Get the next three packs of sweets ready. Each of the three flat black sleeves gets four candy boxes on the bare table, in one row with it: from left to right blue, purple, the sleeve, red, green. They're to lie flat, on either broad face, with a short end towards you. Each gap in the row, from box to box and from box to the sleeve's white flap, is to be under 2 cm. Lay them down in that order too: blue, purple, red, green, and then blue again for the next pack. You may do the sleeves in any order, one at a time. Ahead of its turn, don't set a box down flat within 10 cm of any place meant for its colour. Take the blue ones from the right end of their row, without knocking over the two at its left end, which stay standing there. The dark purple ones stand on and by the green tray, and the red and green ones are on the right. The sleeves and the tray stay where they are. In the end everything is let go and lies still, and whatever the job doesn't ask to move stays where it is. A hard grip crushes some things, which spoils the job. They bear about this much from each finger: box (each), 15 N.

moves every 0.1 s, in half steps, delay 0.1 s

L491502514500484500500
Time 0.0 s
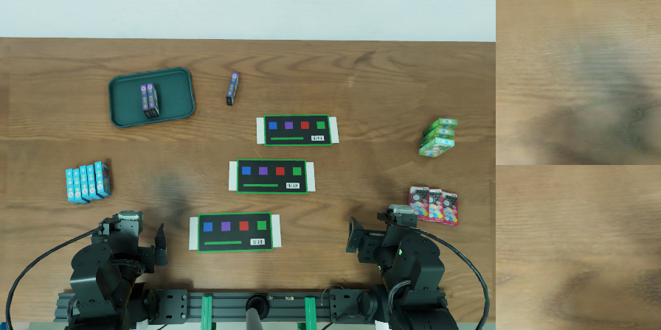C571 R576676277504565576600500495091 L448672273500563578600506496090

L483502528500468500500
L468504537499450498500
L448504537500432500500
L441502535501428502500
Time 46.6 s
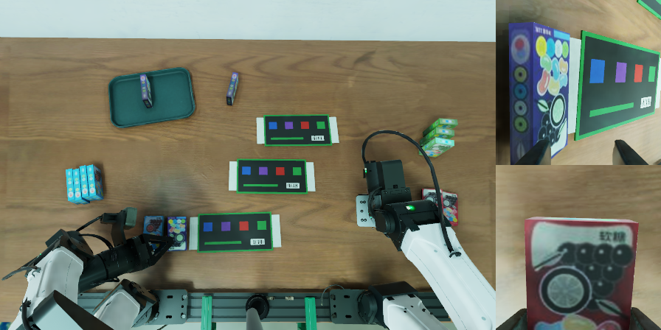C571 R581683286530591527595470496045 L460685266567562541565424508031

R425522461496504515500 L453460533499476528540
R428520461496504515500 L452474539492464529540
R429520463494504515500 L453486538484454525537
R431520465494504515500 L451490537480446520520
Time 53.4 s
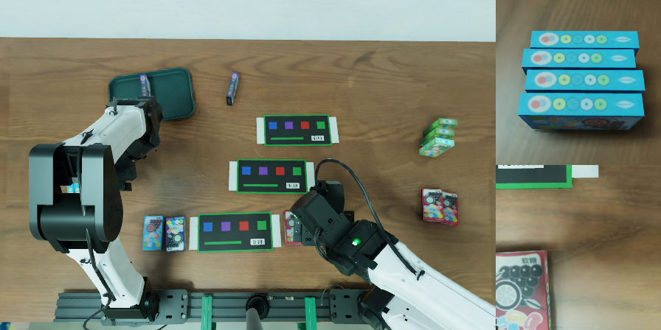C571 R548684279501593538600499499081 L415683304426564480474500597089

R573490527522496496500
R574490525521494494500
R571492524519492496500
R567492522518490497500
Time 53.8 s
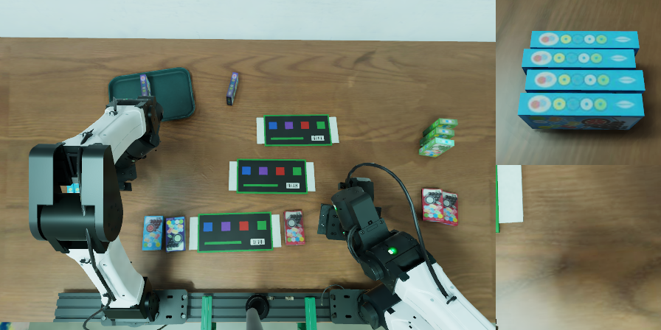C571 R563683284505587549600498493081 L415683304426564480474500597089

R563494520516488498500
R558494521516486498500
R555496523517484500500
R551496524517482500500
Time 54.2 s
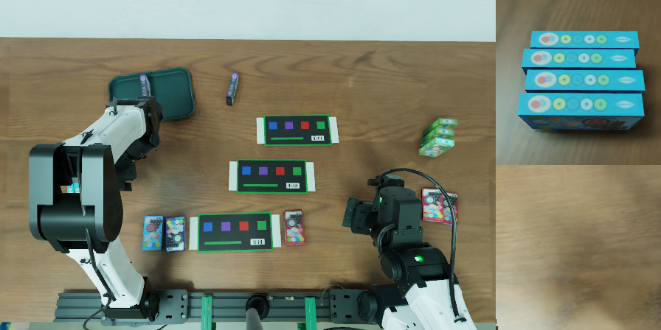C571 R578682289510581559599497488081 L415683304426564480474500597089

R548496524517480500500
R544494525518480501500
R544496525518480501500
R544498525518482504500
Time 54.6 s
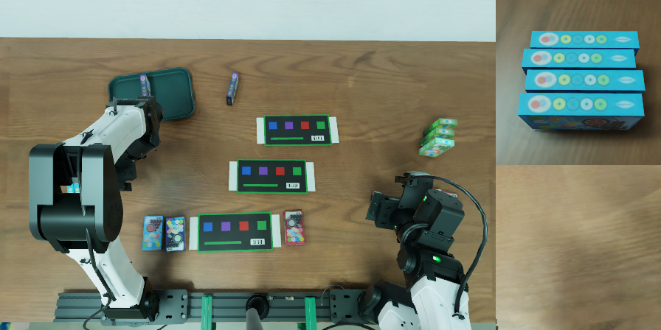C571 R592680293514573567599495485081 L415683304426564480474500597089

R543496527520482503500
R542496529521482504500
R543494530521484504500
R546490531522484506500
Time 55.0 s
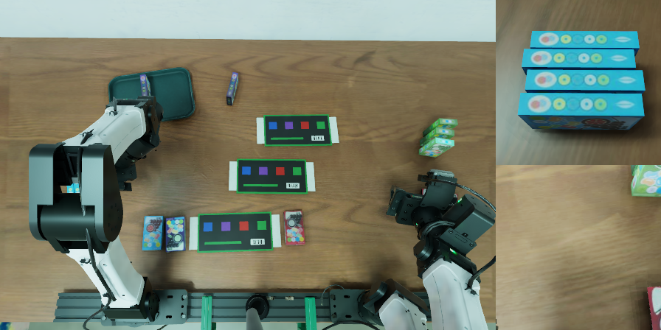C571 R605682297515566573599496484081 L415683304426564480474500597089

R549484535525486504500
R557472542528488501500
R536466538523488500500
R532468536521488502500
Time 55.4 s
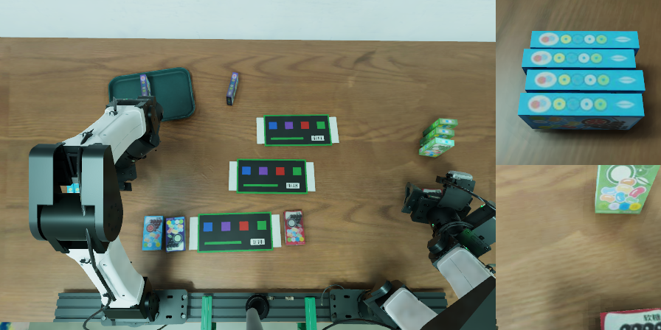C571 R615684299514560579599498484081 L415683304426564480474500597089

R534468535521488502500
R541470534520492500500
R527470530517492500500
R517474532516492501500
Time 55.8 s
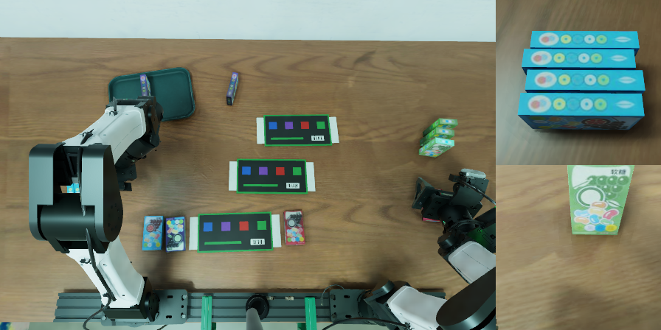C571 R621683302514555583599499484081 L415683304426564480474500597089

R514478535516492501500
R514480535514494502500
R511482532514494505500
R511480532514494505500
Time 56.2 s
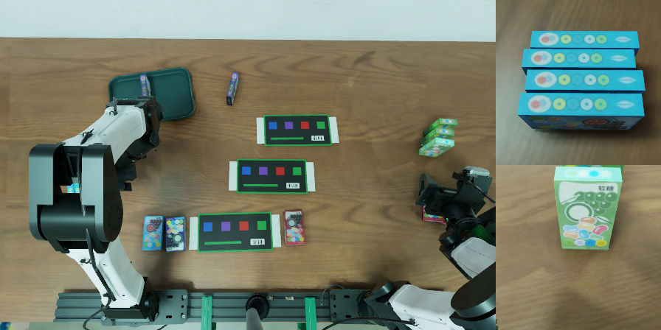C571 R624683305514551585599498485081 L415683304426564480474500597089

R510482533512494503500
R510482533512494503500
R507482530512494503500
R504480525511494504500
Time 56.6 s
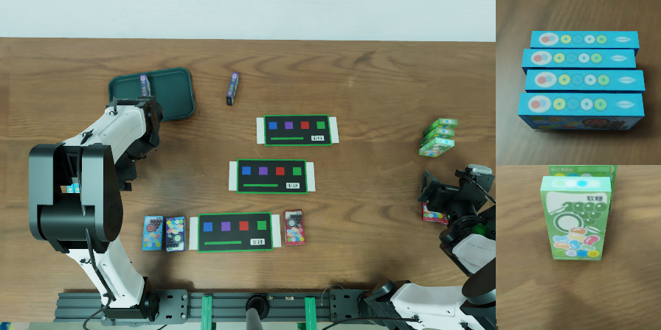C571 R626683307515548586599498484081 L415683304426564480474500597089

R500480520510494503500
R500478520510494503500
R499480518507494502500
R498482517507494502500
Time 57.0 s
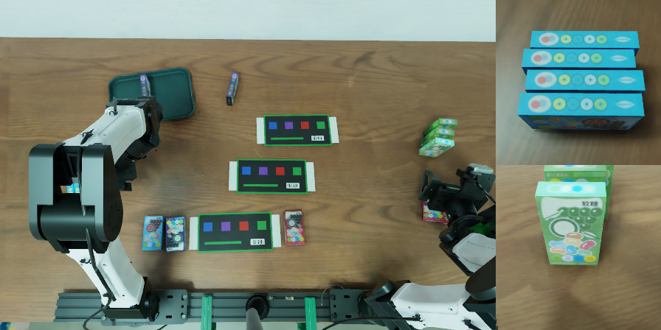C571 R627683308515547587599499484081 L415683304426564480474500597089

R496484515507494502500
R494492509502496503500
R495494506
R498498504
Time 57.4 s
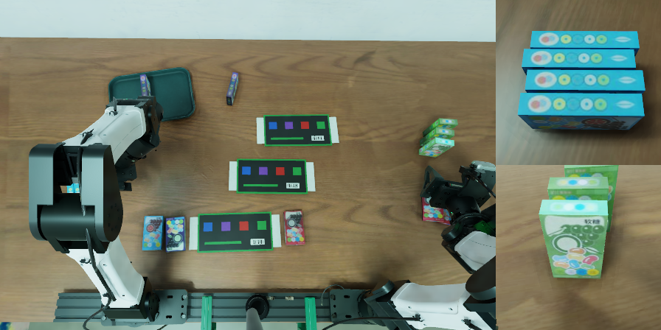C571 R627681309513545588599500486081 L415683304426564480474500597089

hold
hold
hold
R503508528
R505514556502504499500
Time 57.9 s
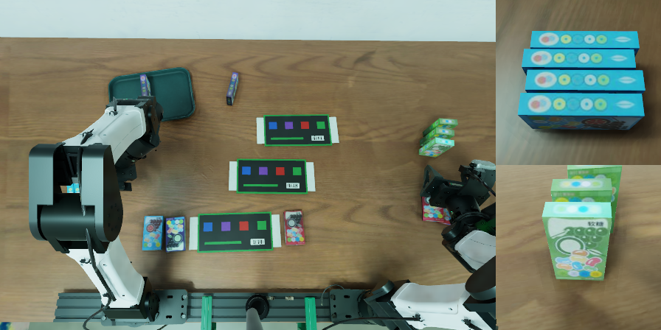C571 R626681310512545589599501487081 L415683304426564480474500597089

R509526571500508500500
R515536566497512502500
R523540558496514501500
R527540555497512500500
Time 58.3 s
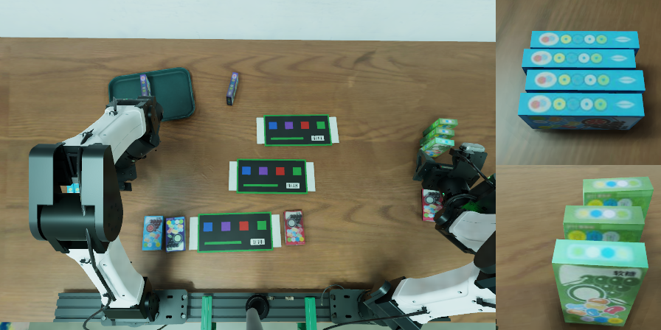C571 R625684323510544589599501489081 L415683304426564480474500597089

R521528532497512500500
R517518510497510500500 L500518500504502499500
R514506499499508498500 L499534498507502500500
R514504499500506497500 L498542494
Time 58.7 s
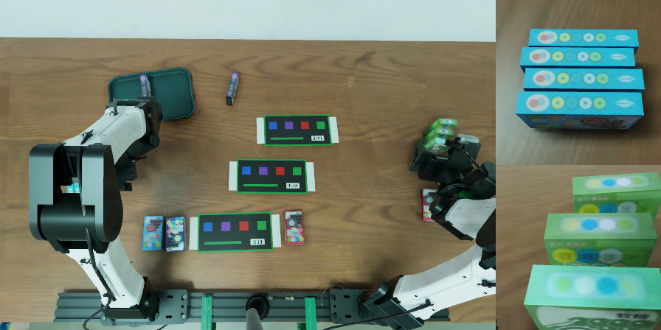C571 R627688328512545589599501486081 L415684305426564481474498597089

R512504499500506497500 L498532491500504500500
R510506497499506498495 L495530494
R509506496497506500495 L495530494
R505504496499504498495 L494528492
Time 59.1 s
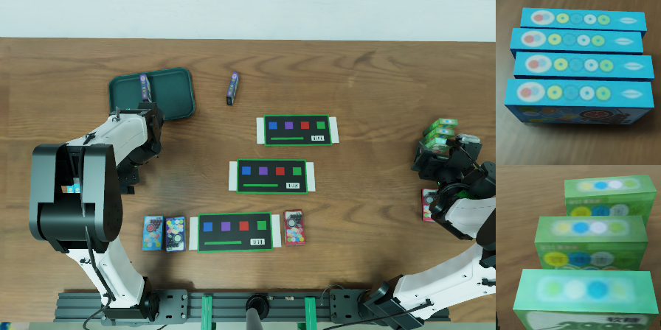C571 R628688328513545589599501485078 L415689304426565484474495597089

R503504498500502500495 L494528492
R500504497500500500495 L495526494
R499504498498500501495 L494526495
R499500498500500500495 L495524494
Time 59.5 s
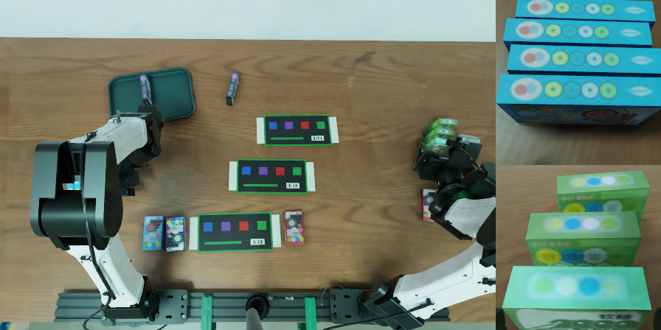C571 R628689328515545588599500483071 L414692304426565484475495597089

R499500498500500500495 L495518494
R499500498500500500495 L498512494
R500500497500500500495 L496510495
R499500498500500500495 L496510495
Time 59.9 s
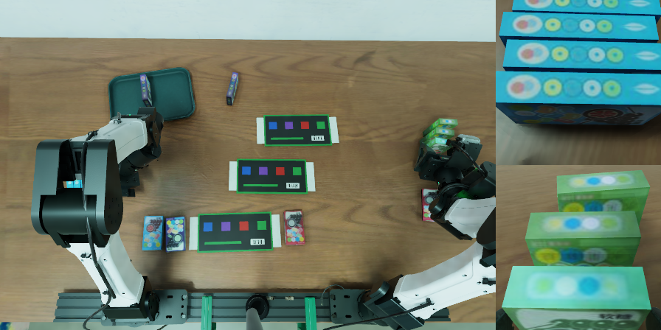C571 R628689328515545588599500483064 L414693304426565483475496597089

R499500498500500500495 L496508495
L499506496
hold
hold
